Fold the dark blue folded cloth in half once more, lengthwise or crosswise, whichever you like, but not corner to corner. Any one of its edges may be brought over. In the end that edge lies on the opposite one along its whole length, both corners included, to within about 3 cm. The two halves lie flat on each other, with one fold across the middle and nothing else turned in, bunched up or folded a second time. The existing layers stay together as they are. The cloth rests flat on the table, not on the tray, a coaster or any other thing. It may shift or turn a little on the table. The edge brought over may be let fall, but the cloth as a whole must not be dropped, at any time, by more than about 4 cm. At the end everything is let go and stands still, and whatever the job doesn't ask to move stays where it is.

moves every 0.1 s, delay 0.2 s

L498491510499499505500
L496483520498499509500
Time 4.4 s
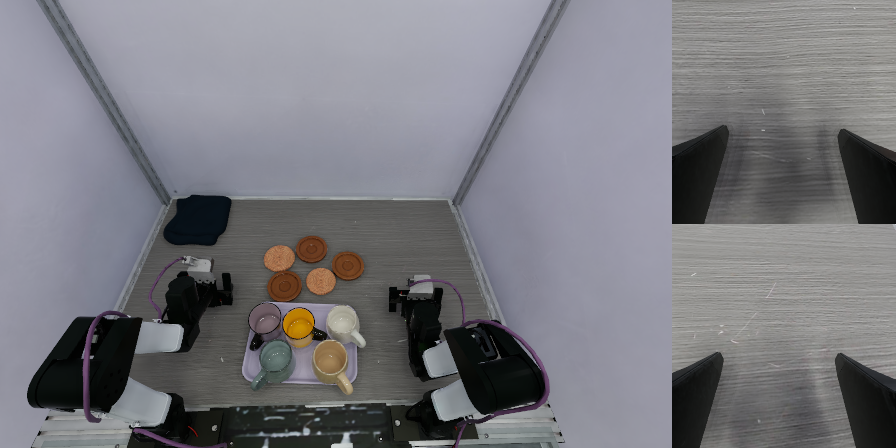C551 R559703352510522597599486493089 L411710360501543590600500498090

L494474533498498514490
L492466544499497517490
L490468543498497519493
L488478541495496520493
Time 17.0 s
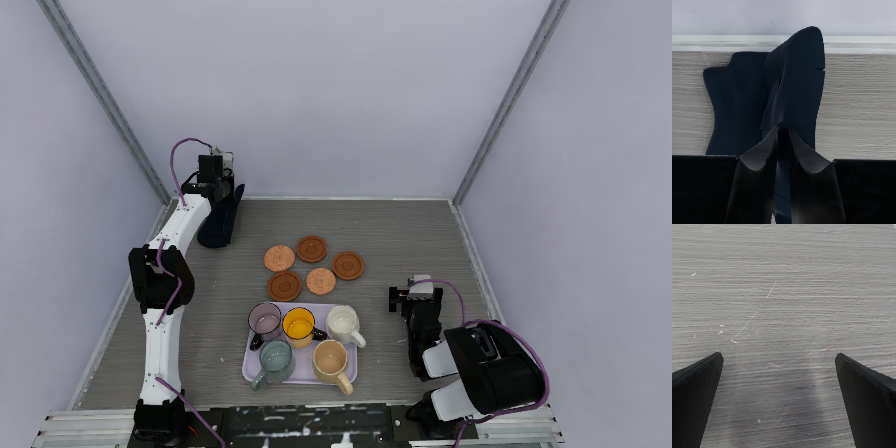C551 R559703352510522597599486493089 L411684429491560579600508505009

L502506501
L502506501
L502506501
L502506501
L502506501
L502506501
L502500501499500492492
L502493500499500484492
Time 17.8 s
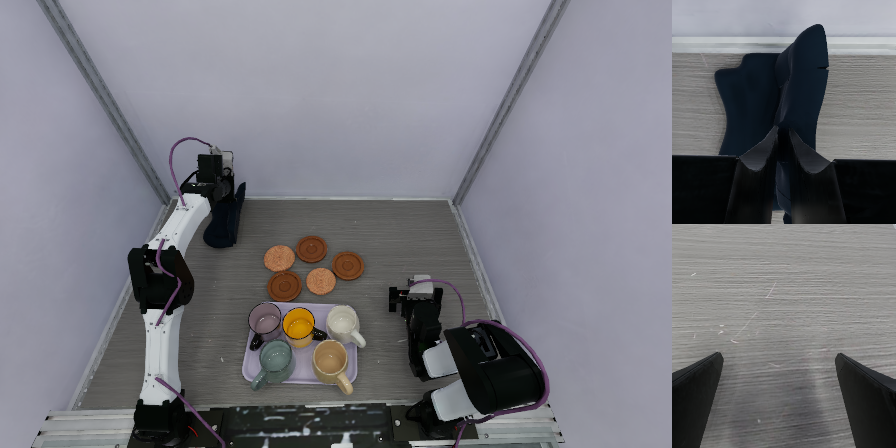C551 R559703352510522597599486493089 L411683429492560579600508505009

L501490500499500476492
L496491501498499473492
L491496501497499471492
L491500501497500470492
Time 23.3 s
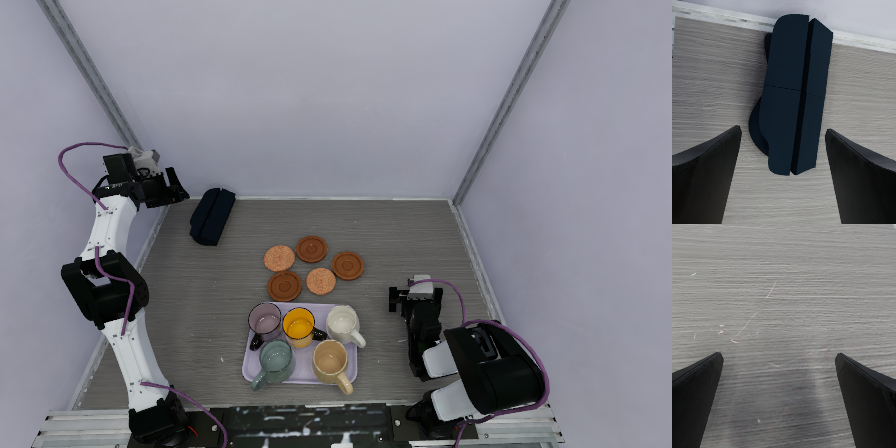C551 R559703352510522597599486493089 L376675417511560579597475506069

L498502500
hold
hold
hold
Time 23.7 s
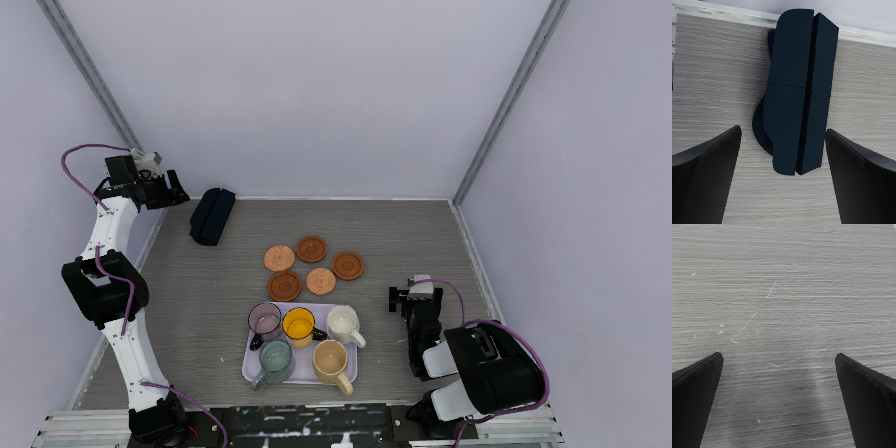C551 R559703352510522597599486493089 L375676416510561579597477505069

hold
hold
hold
hold
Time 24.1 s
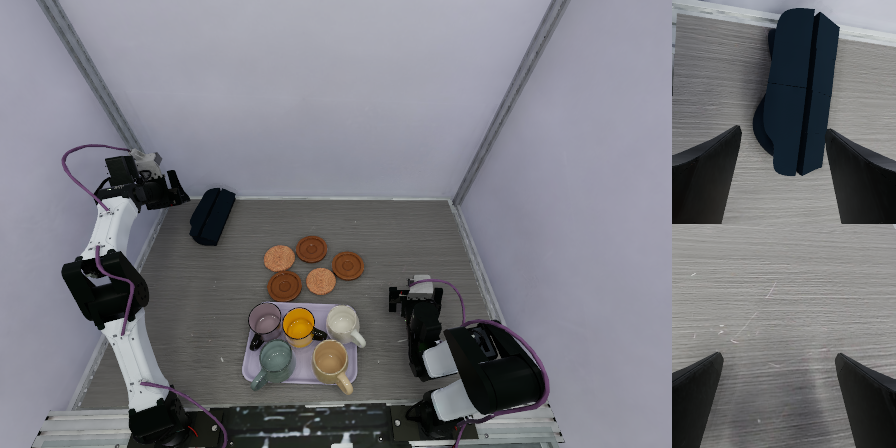C551 R559703352510522597599486493089 L375677416510561579597477505069

hold
hold
hold
hold
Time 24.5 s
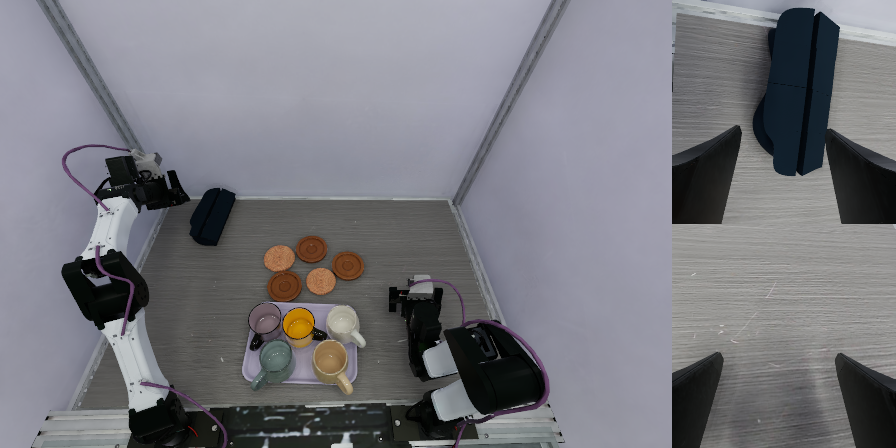C551 R559703352510522597599486493089 L375677416510561579597477505069

hold
hold
hold
hold
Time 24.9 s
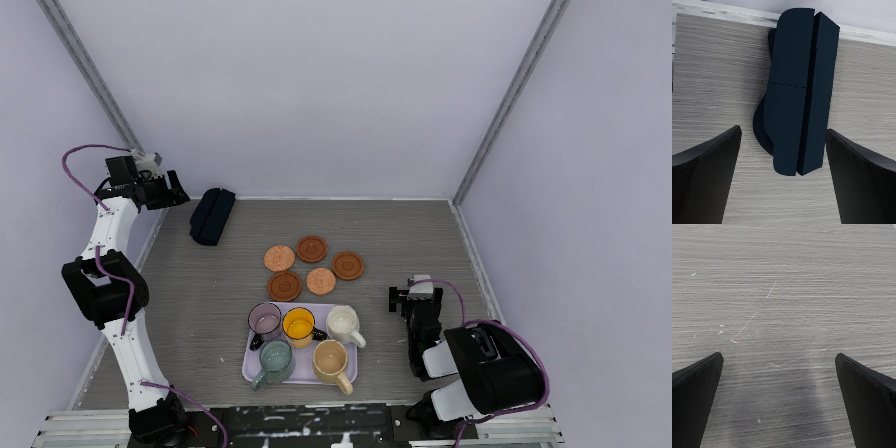C551 R559703352510522597599486493089 L375677416510561579597477505069

done
